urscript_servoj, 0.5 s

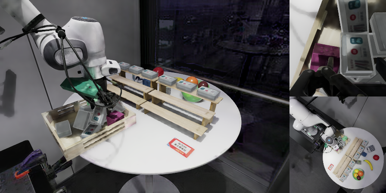R joints 14 -2 -11 -150 14 152 -30, 447 38 83, 5 12 -99, -39 92 9, 69. Camera 200 -490 453, 60 64 -49, 73 -69 -1
servoj([0.2435, -0.0365, -0.1929, -2.6190, 0.2453, 2.6465, -0.5274])
rq_move(44)

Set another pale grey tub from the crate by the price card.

servoj([0.2539, -0.0459, -0.1968, -2.6410, 0.2828, 2.6751, -0.5627])
rq_move(43)
